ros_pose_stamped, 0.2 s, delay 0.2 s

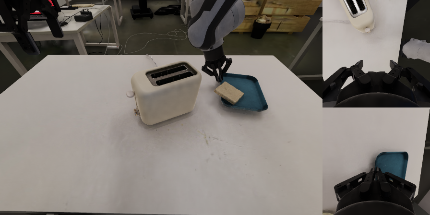R 593 -241 45, -9 -42 -90, -19 -88 43, 4. L 327 255 310, -3 2 -100, -100 -2 3, 85. Camera 22 14 429, 70 2 -71, 2 -100 -1
right_pose: {position: {x: 0.5932, y: -0.2409, z: 0.0452}, orientation: {x: 0.970, y: -0.102, z: -0.024, w: 0.218}}
right_gripper: {position: 0.0043}
left_pose: {position: {x: 0.3273, y: 0.2551, z: 0.3104}, orientation: {x: 0.712, y: -0.702, z: -0.017, w: 0.002}}
left_gripper: {position: 0.0850}

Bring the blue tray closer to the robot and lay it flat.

right_pose: {position: {x: 0.5756, y: -0.2463, z: 0.0462}, orientation: {x: 0.964, y: -0.149, z: -0.036, w: 0.215}}
right_gripper: {position: 0.0000}
